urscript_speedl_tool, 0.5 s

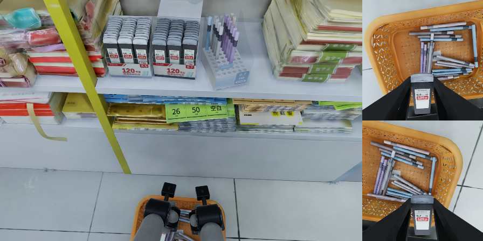R 81 905 185, -1 99 15, 99 -1 13, 32. L -55 904 195, 4 99 13, 98 -1 -22, 32. Base. Camera 1078, 0 83 56, 100 0 0

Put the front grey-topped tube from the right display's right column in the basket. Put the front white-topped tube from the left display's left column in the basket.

speedl(in_tool([-0.005, -0.004, 0.008, 0.00, -0.03, -0.01]), a=5) # right
rq_move(180) # right
speedl(in_tool([-0.006, 0.001, 0.007, 0.00, -0.01, 0.00]), a=5) # left
rq_move(181) # left
set_base([0.000, 0.000, 0.000])
